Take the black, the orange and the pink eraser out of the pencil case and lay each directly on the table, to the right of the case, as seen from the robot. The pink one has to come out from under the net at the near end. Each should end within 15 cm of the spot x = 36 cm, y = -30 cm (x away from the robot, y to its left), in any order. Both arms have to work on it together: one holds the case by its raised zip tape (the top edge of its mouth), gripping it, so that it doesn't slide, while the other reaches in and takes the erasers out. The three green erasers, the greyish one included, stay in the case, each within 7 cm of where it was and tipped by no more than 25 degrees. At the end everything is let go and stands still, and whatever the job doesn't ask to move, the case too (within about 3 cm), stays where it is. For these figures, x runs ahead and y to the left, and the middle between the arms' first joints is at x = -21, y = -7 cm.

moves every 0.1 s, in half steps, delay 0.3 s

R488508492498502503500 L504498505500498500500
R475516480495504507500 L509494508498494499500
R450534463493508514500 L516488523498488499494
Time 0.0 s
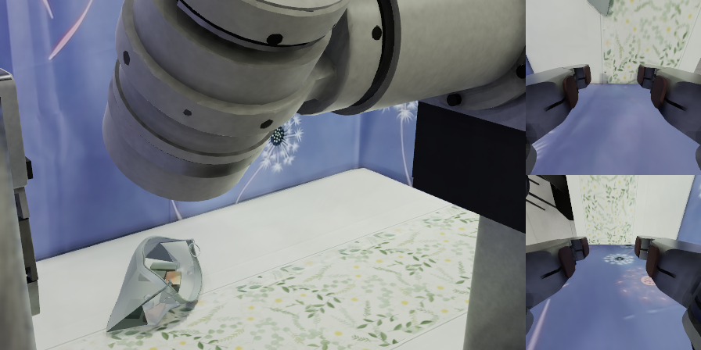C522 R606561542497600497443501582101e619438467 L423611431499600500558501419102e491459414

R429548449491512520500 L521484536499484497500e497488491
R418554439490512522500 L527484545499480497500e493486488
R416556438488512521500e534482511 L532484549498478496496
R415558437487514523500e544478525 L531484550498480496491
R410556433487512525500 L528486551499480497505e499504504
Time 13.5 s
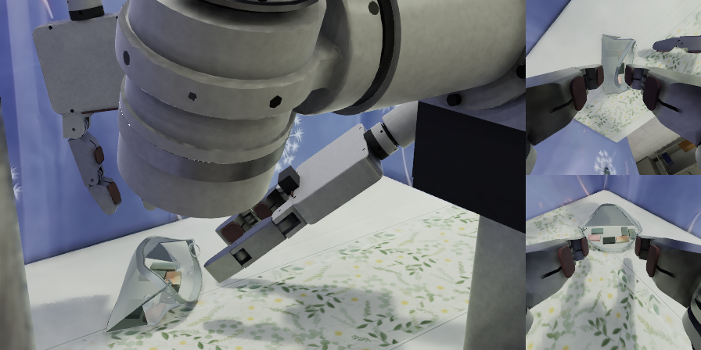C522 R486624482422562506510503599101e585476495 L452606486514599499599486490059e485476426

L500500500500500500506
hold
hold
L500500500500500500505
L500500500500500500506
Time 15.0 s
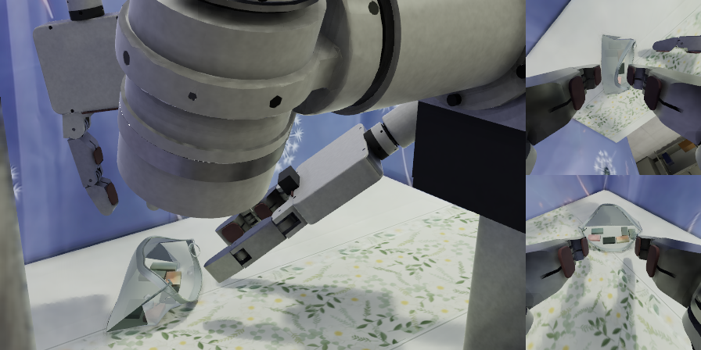C522 R486624482422562506510503599101e585476495 L452606486514599499599486490060e485476426

hold
hold
L500500500500500500509
hold
hold
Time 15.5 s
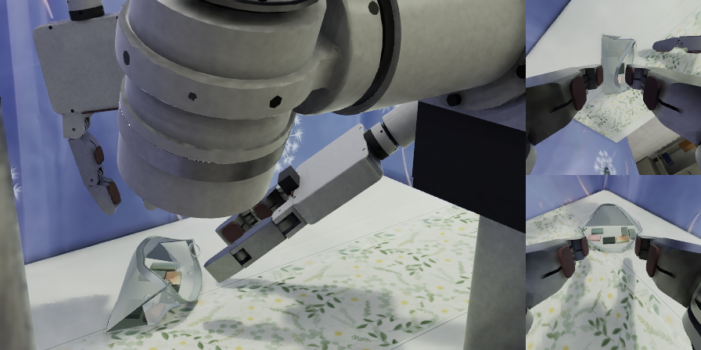C522 R486624482422562506510503599101e585476495 L452606486514599499599486490060e485476426

L501508498500500500508
L503518495
Re508514542 L506534492
Re512520554 L508544488500500500506
L510548490
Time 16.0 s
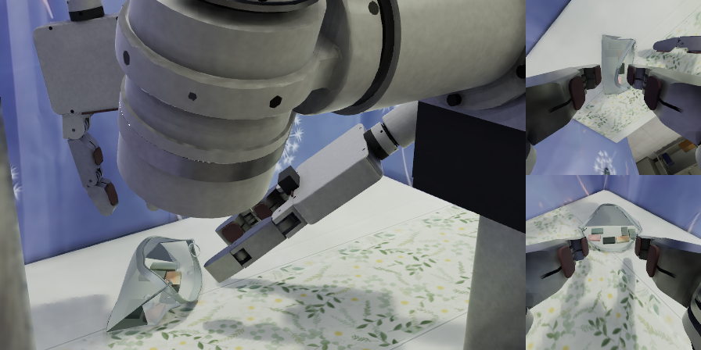C522 R486624482422562506510503599101e585477496 L452606486514599499599486490059e485477426

L508550491
Re513522552 L505548493e489512505
Re516528565 L502544497498498499507e485512504
R499504502 L504530498
R493504503 L501520498
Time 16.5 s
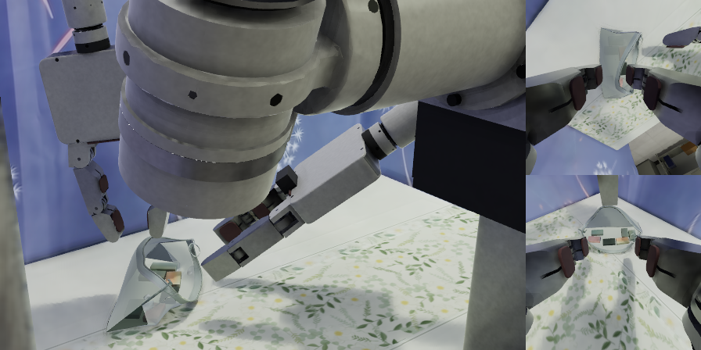C522 R485623483421561507510502599101e586479501 L453618484513599499599487489062e486479427

R483506500501500496492e509518533 L490510500
R477510499500500493492e510518536 L480504501500500500492
R471508500499502494496 L477502501500500500488
R470510501500500493492 L476502503500500500509
R471510500500500493500 L477502501500500500492
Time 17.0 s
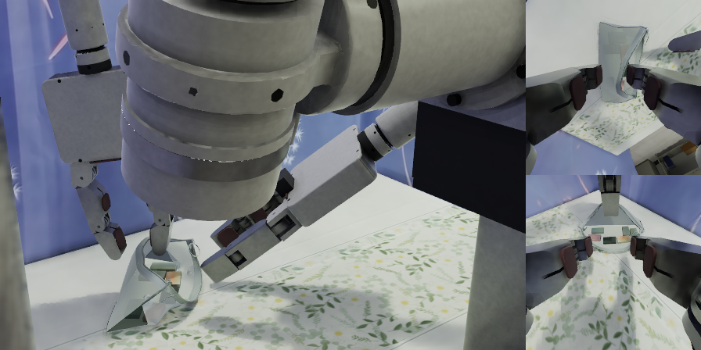C522 R484625482423564506510503599090e588482508 L453624484514599499599486490050e484481428

R468508500500500493494e500518517 L477502501500500500494
R470512499500500493486e499522519 L476502500500500500513
R471512500498502492494 L476504500500500500492
R471512500500500493500 L484502501
R470510499500498493493e493516503 L499500502500500500496
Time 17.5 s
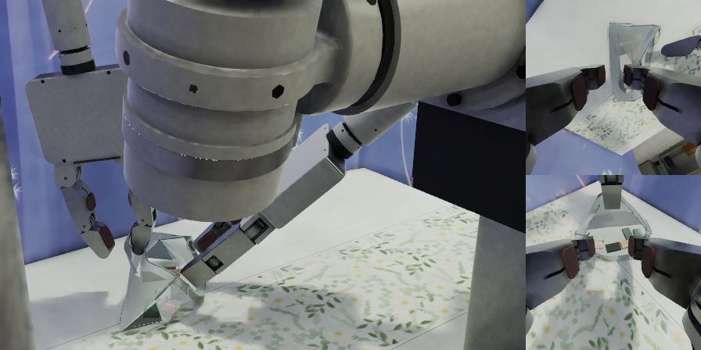C522 R476628482428569507512502599071e586483507 L447624485514599499599486490034e479484429

R474510499500498493489e496518509 L502500501500500500489
R479510498499500494495
R487508498 L500500500500500500507
R491506499 L500500500500500500494
R497504501
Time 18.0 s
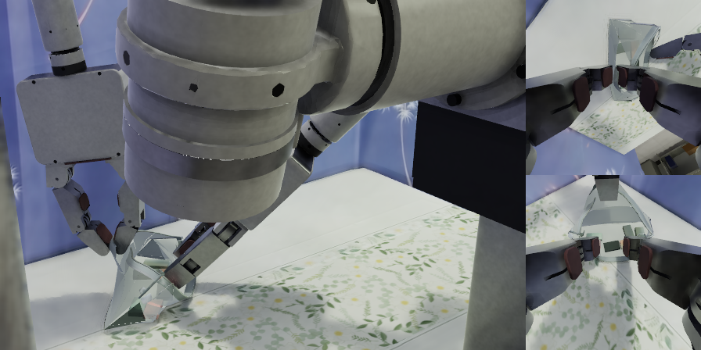C522 R469631482433573508514502599059e584484504 L444624484513599499599487490021e476484428

Re506512523
Re507510525
R503504499
R502502501
R502502501
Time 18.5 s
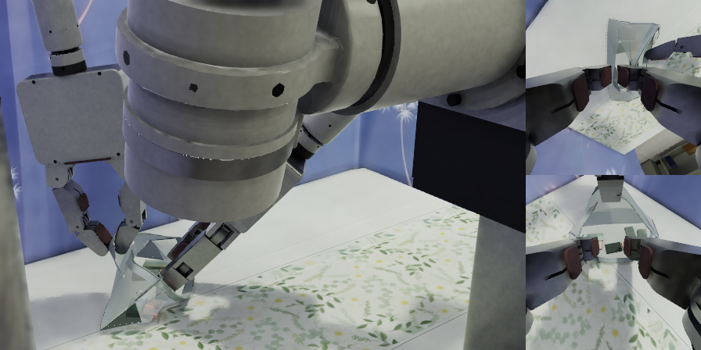C522 R467632482433574508514501599061e583485502 L444624484513599499599487490017e476484428

hold
hold
hold
hold
hold
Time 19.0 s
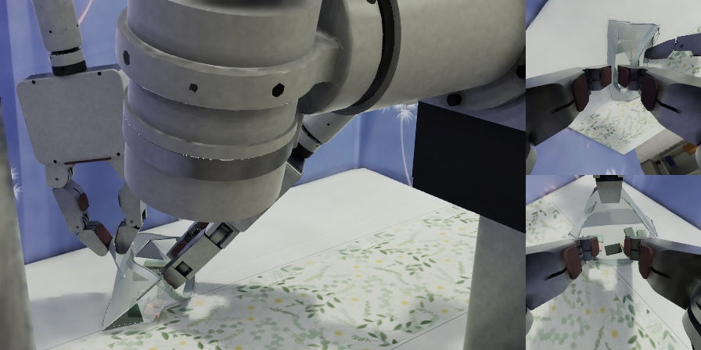C522 R466632482433574508513502599061e583486504 L444624484513599499599487490017e476484428

hold
hold
hold
hold
hold
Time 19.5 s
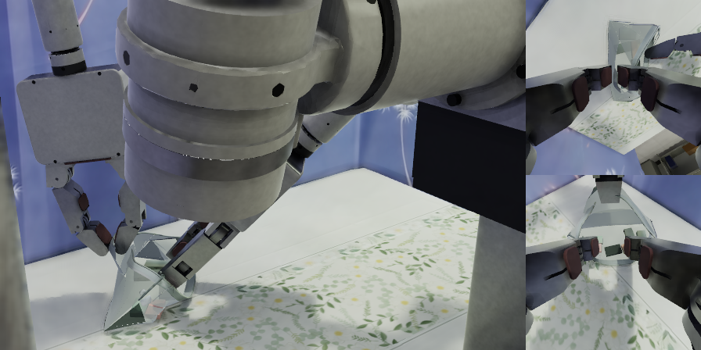C522 R466632482433574508513501599061e584486504 L444624484513599499599487490017e476484428

hold
hold
hold
hold
hold
